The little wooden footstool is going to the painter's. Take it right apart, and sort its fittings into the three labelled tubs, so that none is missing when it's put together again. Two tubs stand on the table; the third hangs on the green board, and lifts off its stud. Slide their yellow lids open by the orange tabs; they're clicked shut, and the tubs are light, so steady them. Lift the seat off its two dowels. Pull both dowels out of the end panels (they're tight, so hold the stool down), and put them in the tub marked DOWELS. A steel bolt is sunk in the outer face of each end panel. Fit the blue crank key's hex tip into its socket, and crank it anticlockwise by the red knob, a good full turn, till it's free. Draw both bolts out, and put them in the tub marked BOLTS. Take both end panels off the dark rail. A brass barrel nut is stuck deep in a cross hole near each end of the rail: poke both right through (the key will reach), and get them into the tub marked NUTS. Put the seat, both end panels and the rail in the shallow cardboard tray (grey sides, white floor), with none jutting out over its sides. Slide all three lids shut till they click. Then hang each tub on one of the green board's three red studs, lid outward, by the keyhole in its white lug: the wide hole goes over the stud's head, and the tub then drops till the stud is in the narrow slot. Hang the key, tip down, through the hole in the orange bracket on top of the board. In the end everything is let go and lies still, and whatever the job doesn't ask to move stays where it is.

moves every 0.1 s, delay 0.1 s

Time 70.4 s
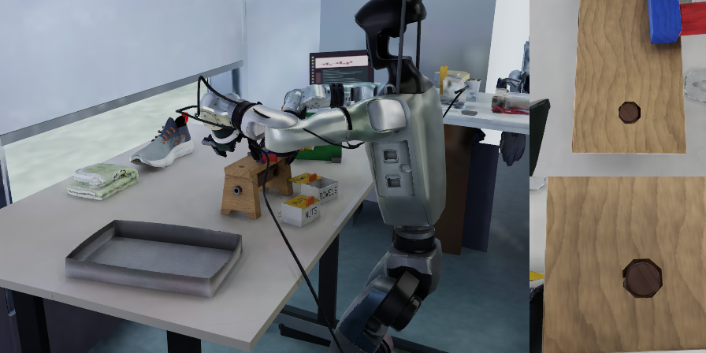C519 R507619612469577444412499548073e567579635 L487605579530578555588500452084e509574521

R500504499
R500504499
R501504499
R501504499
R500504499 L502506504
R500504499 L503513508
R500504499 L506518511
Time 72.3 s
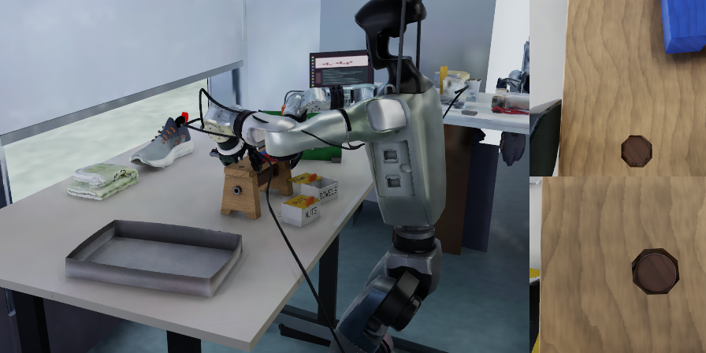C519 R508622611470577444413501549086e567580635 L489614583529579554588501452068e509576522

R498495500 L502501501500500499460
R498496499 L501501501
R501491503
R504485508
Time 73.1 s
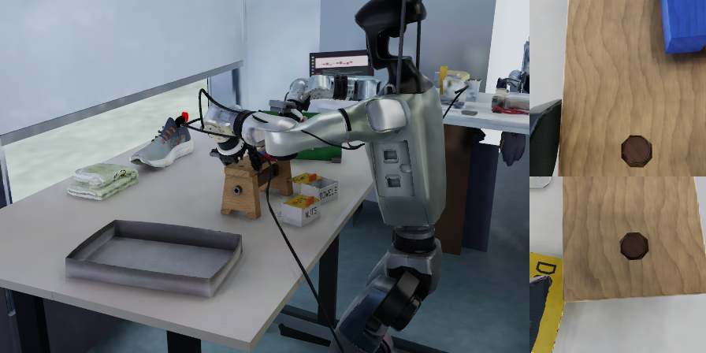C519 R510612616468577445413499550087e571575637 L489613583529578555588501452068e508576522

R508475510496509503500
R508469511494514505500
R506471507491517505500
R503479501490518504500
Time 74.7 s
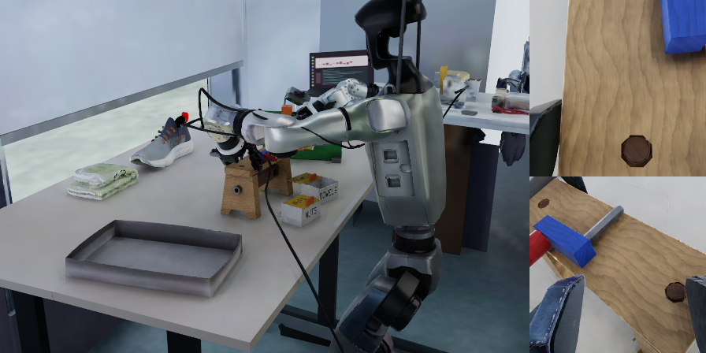C519 R510603606420547463474528593049e586587637 L489613583529578555588501452068e508575523

R500502478487517499491
R502504477487517496491
R502503477487517495495
R503503476487517493500
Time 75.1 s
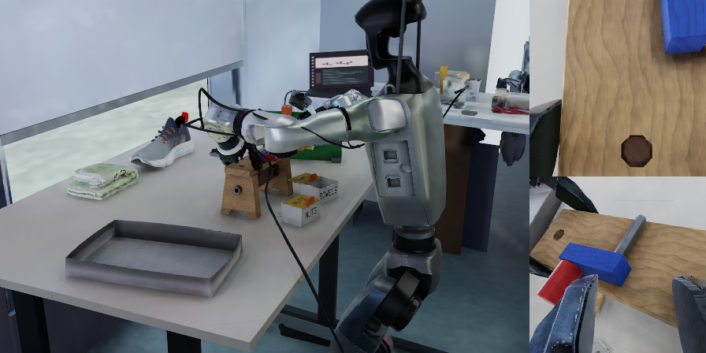C519 R508602598413543475494542591036e583596633 L489613583529578555588501452068e508575523

R502502476488516492500
R501502477489514490500
R501504480491512489500e473514474
R501505483493509490500e477510477
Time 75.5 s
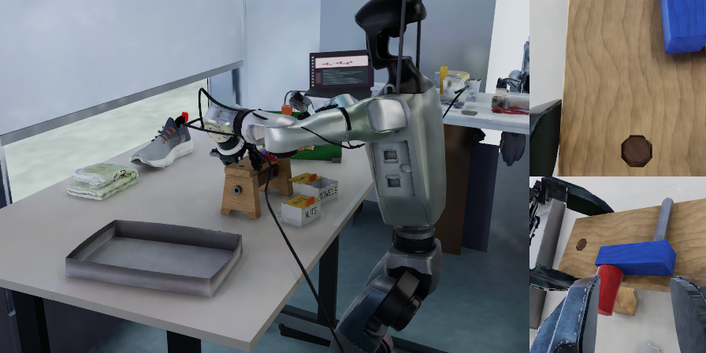C519 R508601590413547485515555582035e574602625 L489613583529578555588501452068e508575523

R501506490497505493500
R500506493498504494500
R500505492498504494500
R499503489497504494500
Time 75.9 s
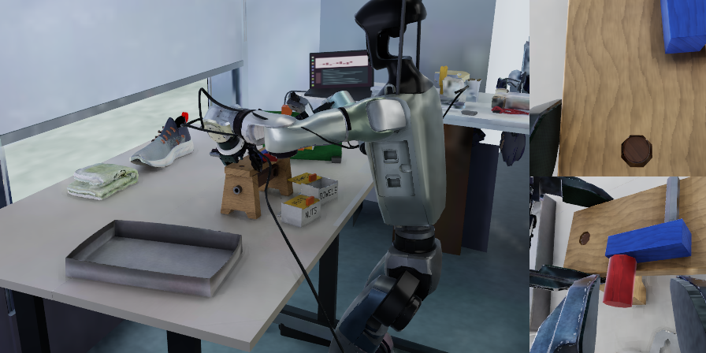C519 R507601586416554489526558577035e568604620 L489613583529578555588501452068e508575523

R499503490498504495500
R499504491498504495500
R499504492498504495500
R500503494499502496500e493492503
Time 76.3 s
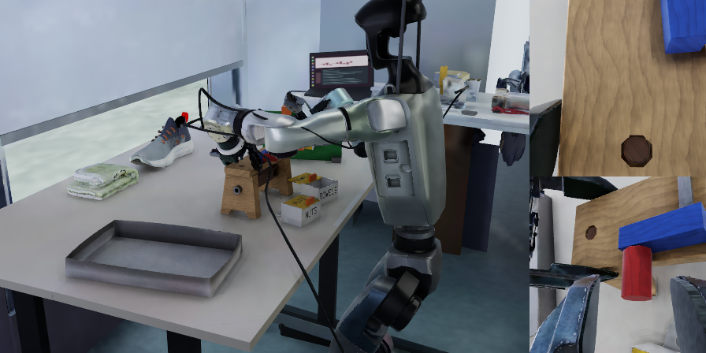C519 R507601583419558490533559574035e563604616 L489613583529578555588501452068e508575523

R502505495
R503506495
R502504497
R502504497
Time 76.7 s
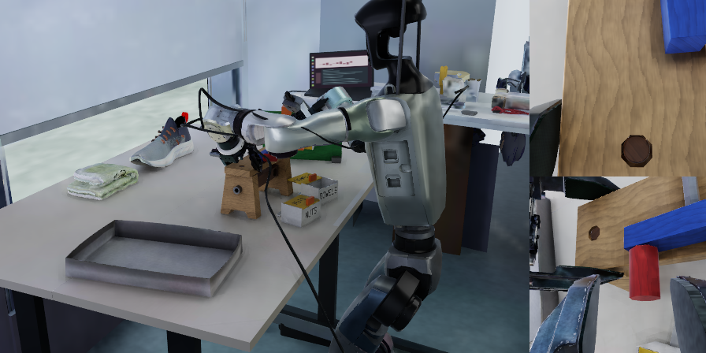C519 R506601583420559491536559573035e561601617 L489613583529578555588501452068e508575523

R502503497
R501502498
R501502498
hold
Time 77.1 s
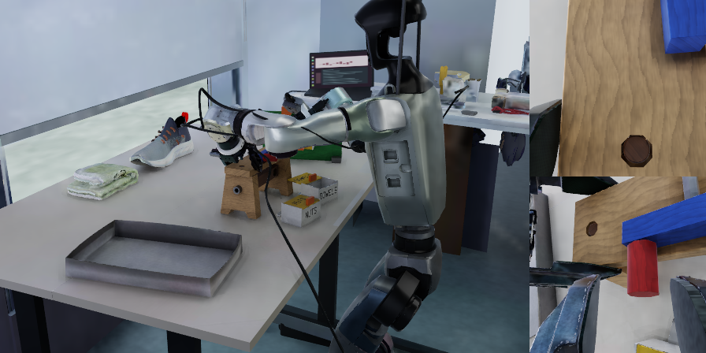C519 R507602582421560491536558573035e561601617 L489613583529578555588501452068e508575523

hold
hold
hold
R496504500500501501500
R493507500500502501500
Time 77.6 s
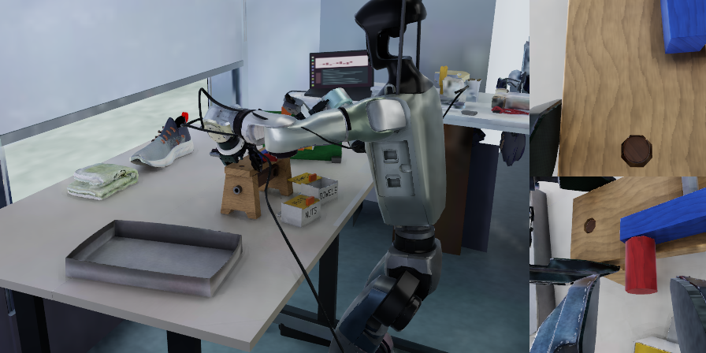C519 R507602582421560491536558573035e562602617 L489613583529578555588501452068e508575523

R491509501500503501500
R492508501
R493506501
R494505500
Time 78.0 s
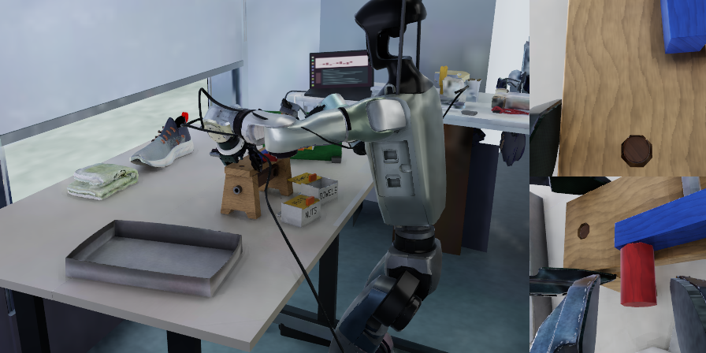C519 R504605582420560492537558572035e562603617 L489613583529578555588501452068e508575523

R494505500
R494505500
R494505500
R496503499
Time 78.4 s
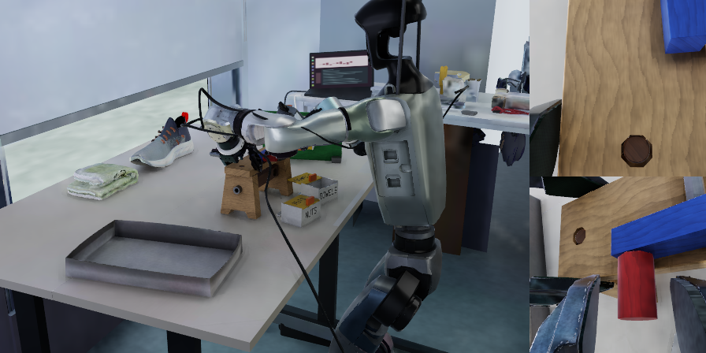C519 R502607582420560493537559572035e562603616 L489613583529578555588501452068e508575523

R498501499
R499500500500501500465
R499500500500501500465
R500500500500501500480
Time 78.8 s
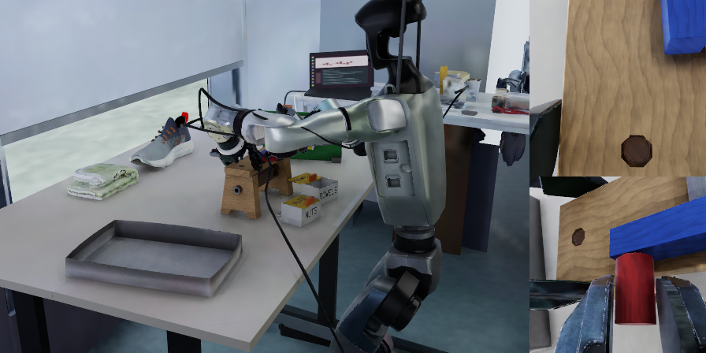C519 R502608582420560493537559572020e562603616 L489613583529578555588501452068e508575523

R500500501500501500482
R500499501500500500482
R500499500500500500482
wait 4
R496494503499501501490
R493488506499502501490
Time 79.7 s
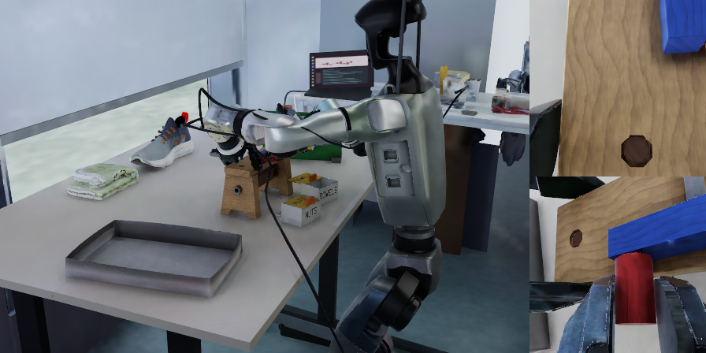C519 R502607582420560494538559572019e562603616 L489613583529578555588501452068e508575523

R491485509499503500490
R491486510498504500490
R490485511497508501490
R489484513495511501490
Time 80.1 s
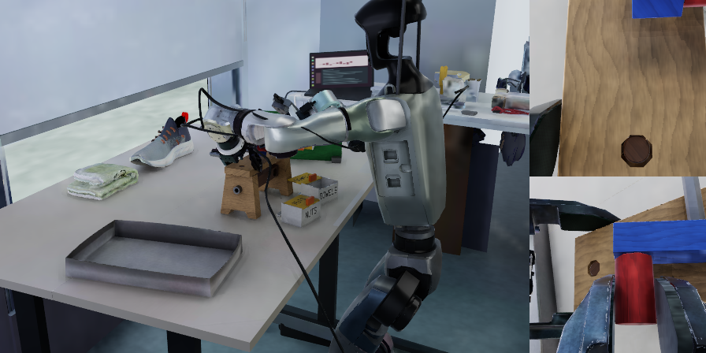C519 R498602585419558497540560569019e559600616 L489613583529578555588501452068e508575523

R488482514494514502490
R488482516494515503490
R489481523501507507490
R489480531509498511490
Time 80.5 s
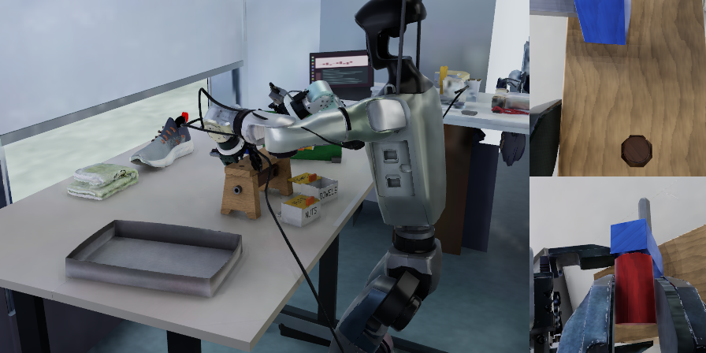C519 R494595589417556504547566559019e556598615 L489613583529578555588501452068e508575523

R491481532514492513490e516495525
R493483526514488513490e518497522
R495487526514487511490
R497489528515488511490
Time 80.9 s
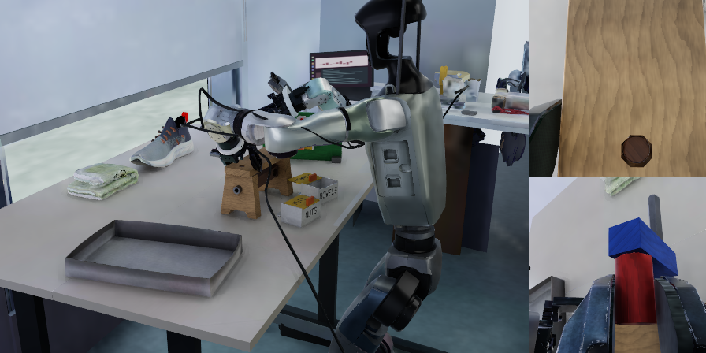C519 R491590601409541505532561572019e561596623 L489613583529578555588501452068e508575523

R499493526515487509490
R500496525516487509490
R502498525516487508490e523498513
R503499527517488508490e523499510
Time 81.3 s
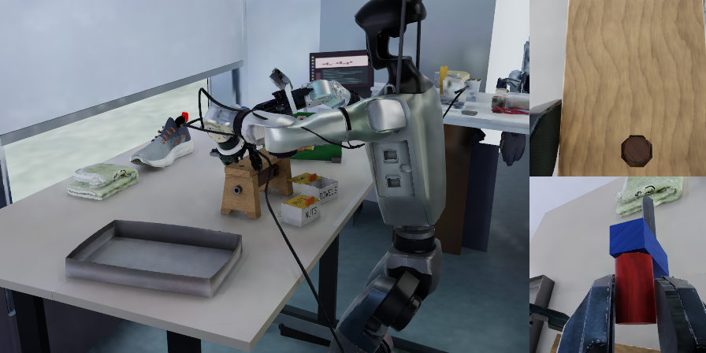C519 R491588609405532498515551585019e569593630 L489613583529578555588501452068e508575523

R506500529518489507490
R508501531519489506490
R510503528518488505490
R510504527518488505490
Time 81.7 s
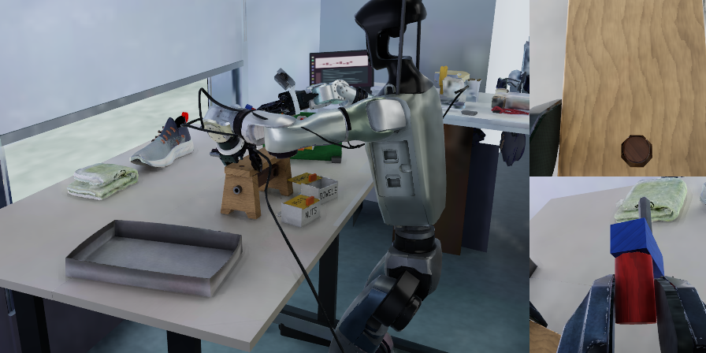C519 R493589618404526488497532595019e578591634 L489613583529578555588501452068e508575523

R512505526518488504490
R513504527518488504490
R514505526518488504490
R515507526518488503490
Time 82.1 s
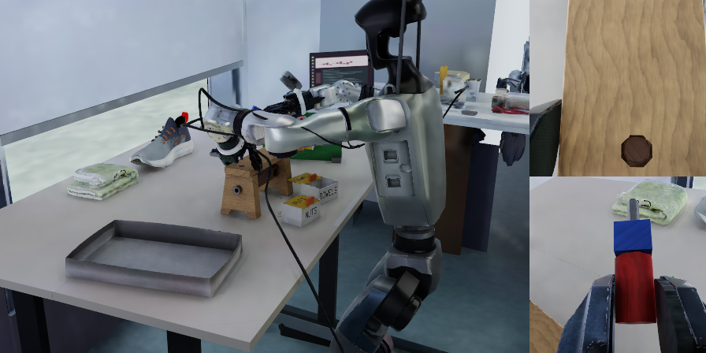C519 R498592626406525478480512597019e585587637 L489613583529578555588501452068e508575523

R516508525519488503490
R517508524519488502490
R517509522519488502490
R518509521519488501490
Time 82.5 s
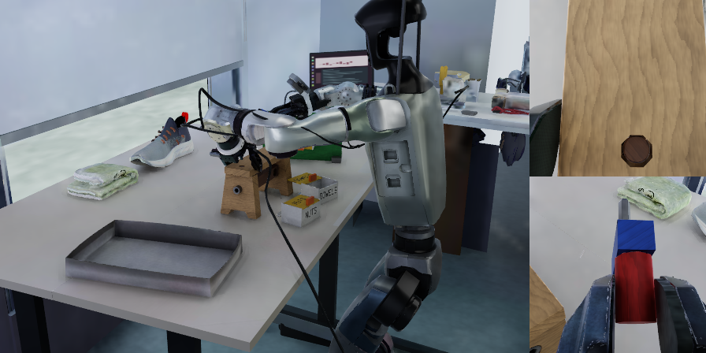C519 R504597634410529467462488592019e590585638 L489613583529578555588501452068e508575523

R518510520519487501490
R518511519519487501490
R517512516519488502490
R517512512518487502490
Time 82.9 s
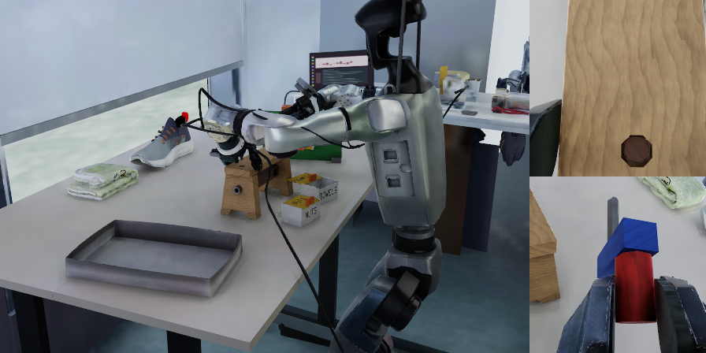C519 R510601639416535460449471581019e590584638 L489613583529578555588501452068e508575523

R516513508518487502490
R515516505518487502490
R512517499518487503490
R510518496518487503490
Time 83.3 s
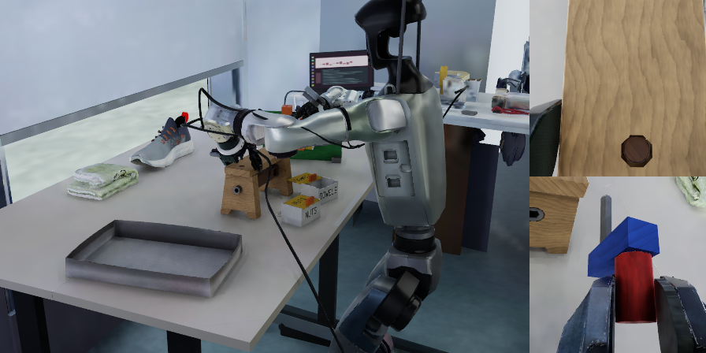C519 R515607641423544454436453561019e589586638 L489613583529578555588501452068e508575523

R507511497512492502490
R505510496509494502490
R503509495507495502490
R503510494507495502490
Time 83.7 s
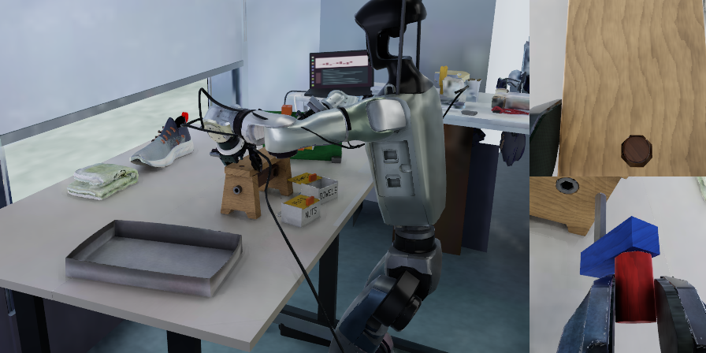C519 R517612639428549451431443545019e588587637 L489613583529578555588501452068e508575523

R503509496506496502490
R502507498505497501490
R502505498504498501490
R502503501
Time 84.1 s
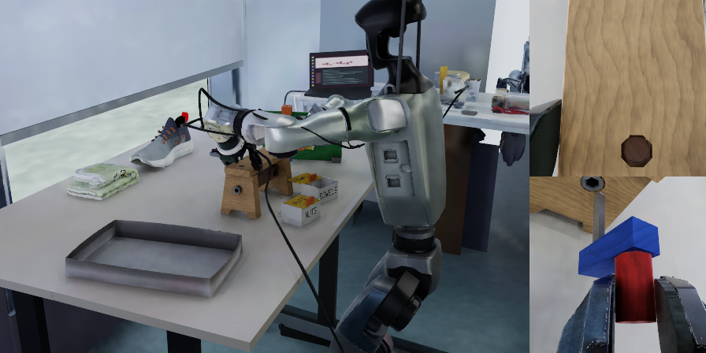C519 R518616636430551450429440537019e588588637 L489613583529578555588501452068e508575523

R500500499
R498499498
R498499497
hold
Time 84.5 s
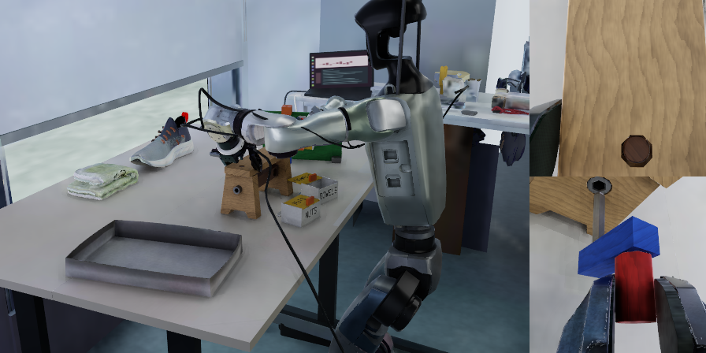C519 R517616634431552450429438535019e588589637 L489613583529578555588501452068e508575523

R500499502
R501499504
R501499505
R501498505
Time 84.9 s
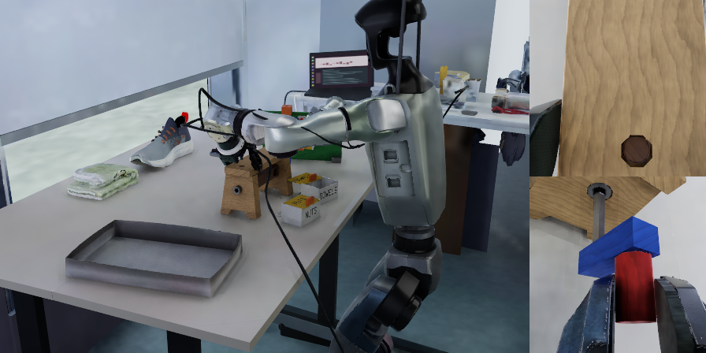C519 R517616633431552450429439535019e588589637 L489613583529578555588501452068e508575523

R502499505
R501498503
R500498503
R500498502
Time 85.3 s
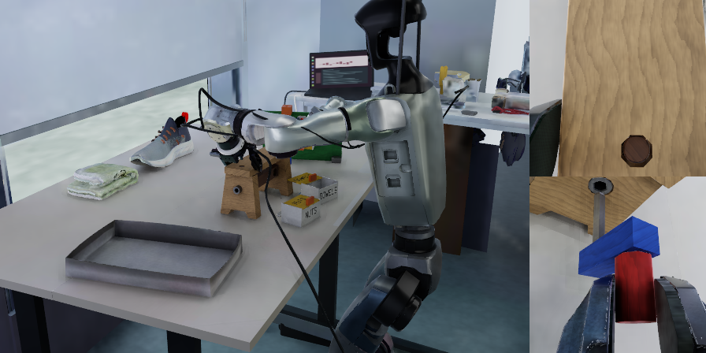C519 R517617634431553451429439535019e589588637 L489613583529578555588501452068e508575523

R500498501
R499498499
hold
hold
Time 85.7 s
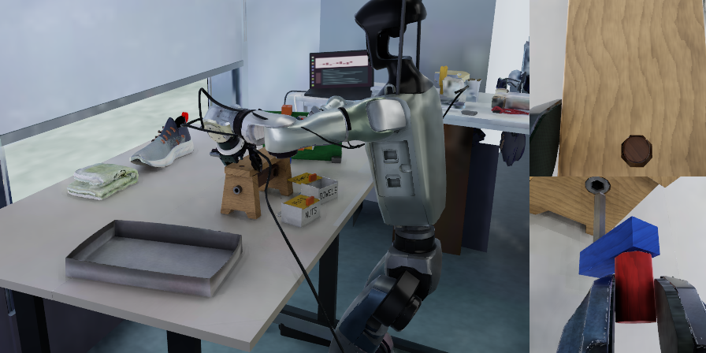C519 R517616635430552451429439536019e589588637 L489613583529578555588501452068e508575523

hold
R501500499
R501500497
R501500498
hold
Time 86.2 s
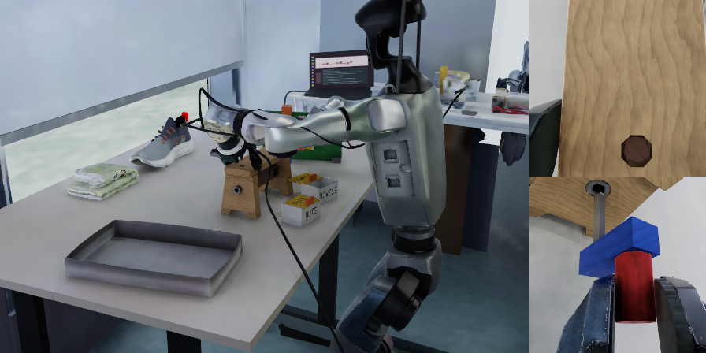C519 R517616634430552451430438536019e589588637 L489613583529578555588501452068e508575523

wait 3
R501501500
hold
R500501498
R499501497
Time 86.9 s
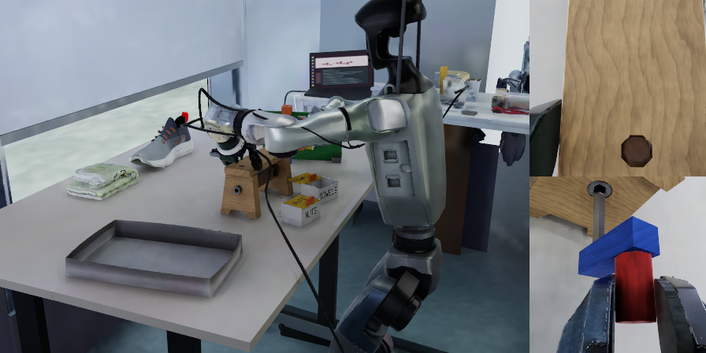C519 R517616634430552451430439536019e590588637 L489613583529578555588501452068e508575523

R498501496
R498502496
R498503495
R497504493
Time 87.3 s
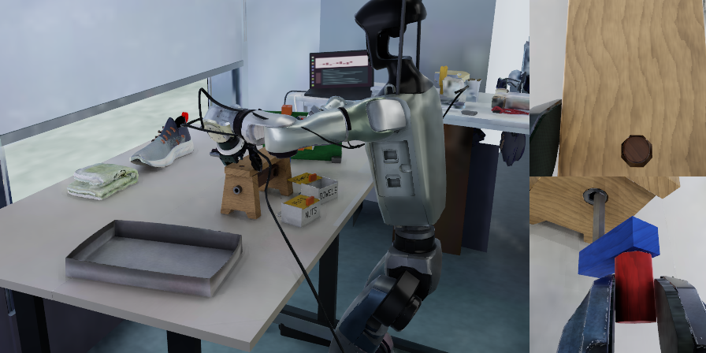C519 R517616633429551451430438536019e590588637 L489613583529578555588501452068e508575523

R501504492
R504504490
R507504488
R506503491
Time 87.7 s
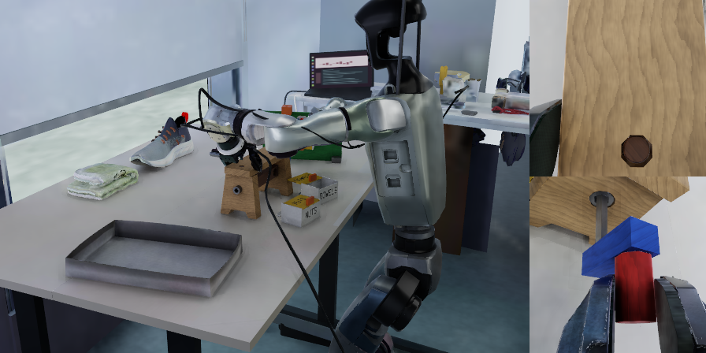C519 R517617631430552451430439537019e591588637 L489613583529578555588501452068e508575523

R507503493
R507504493
R507505493
R506505494
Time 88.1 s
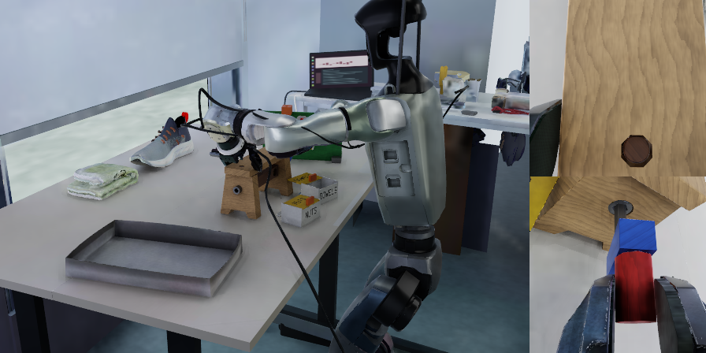C519 R520618629430552451430439537019e594588637 L489613583529578555588501452068e508575523

R504504496
R503504496
R503506496
R504506496
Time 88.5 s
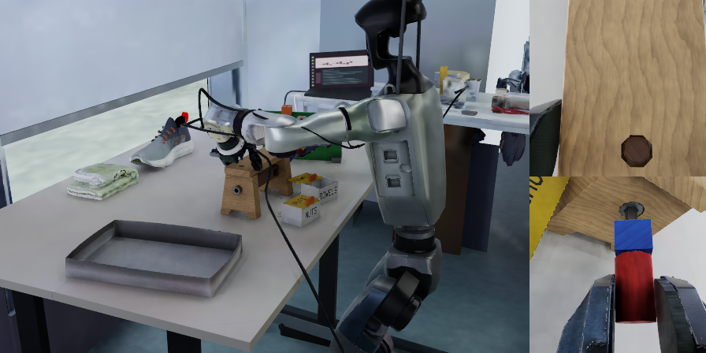C519 R521619628429551451430439537019e595588636 L489613583529578555588501452068e508575523

R504507496
R504508495
R503507496
R502505497
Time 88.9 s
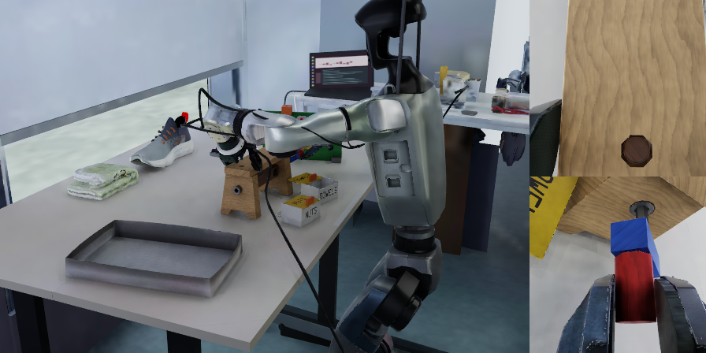C519 R522621627429551452430438537019e596588636 L489613583529578555588501452068e508575523

R501504497
R501504497
R501504497
R501504497
R501503498
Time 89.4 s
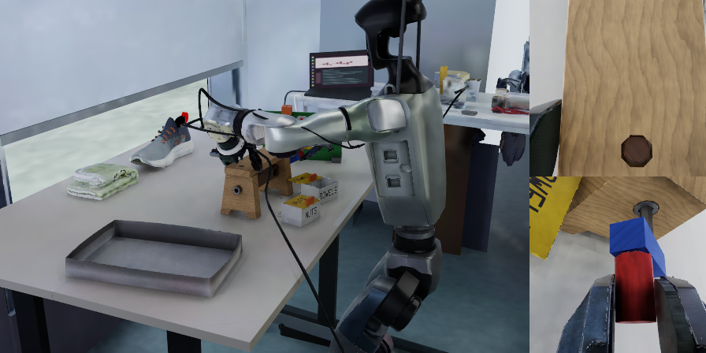C519 R522621627429552452430438536019e596588636 L489613583529578555588501452068e508575523

R501502498
hold
hold
hold
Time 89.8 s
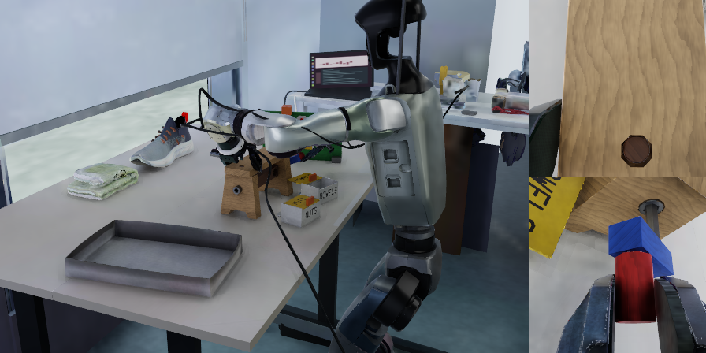C519 R522622627430552451430439536019e596589636 L489613583529578555588501452068e508575523

hold
R501510498
R502520498
R499526500
R496527506
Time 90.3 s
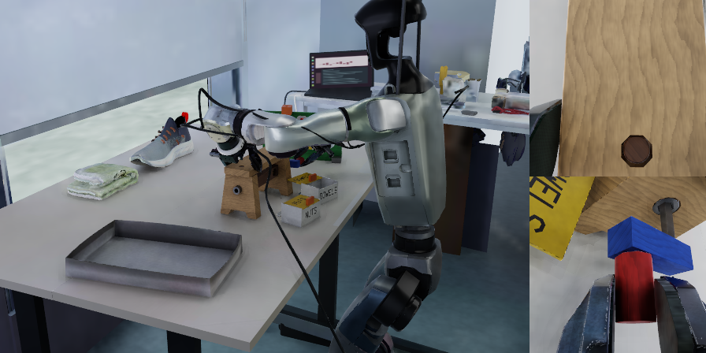C519 R522625625430551451430438536019e596591635 L489613583529578555588501452068e508575522

R490524511
R485522514
R482514516
R480507517
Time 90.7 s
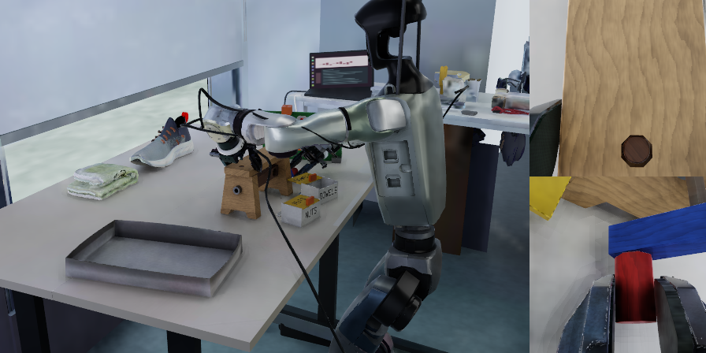C519 R517633628429551451430438536019e587596633 L489613583529578555588501452068e508575522

R481498516
R483493516
R487486513
R489481512
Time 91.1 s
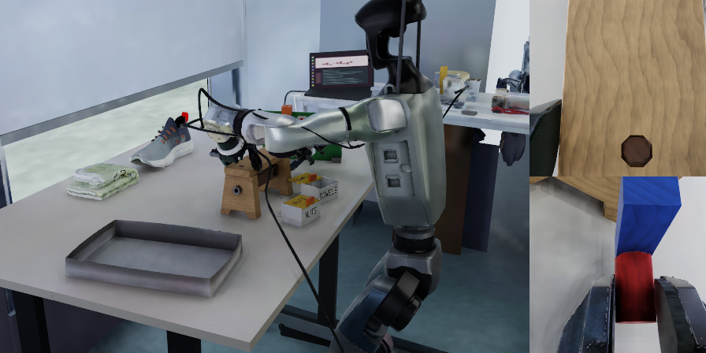C519 R510632632430551450430438534019e574595631 L489613583529578555588501452068e508575522

R494475508
R498469507
R504468500
R509471494
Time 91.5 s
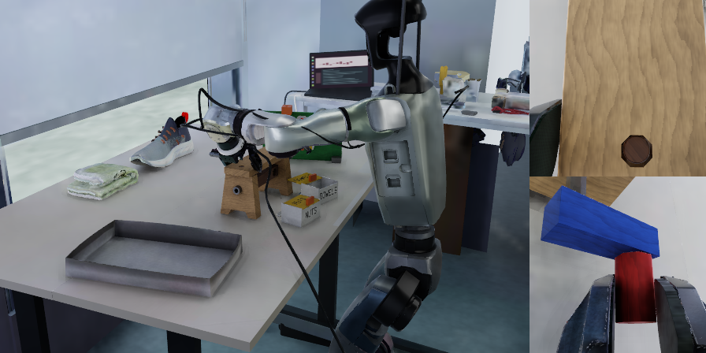C519 R508624635430553452429439535019e576592633 L489613583529578555588501452068e508575522

R515476489
R518481487
R521488485
R523494485
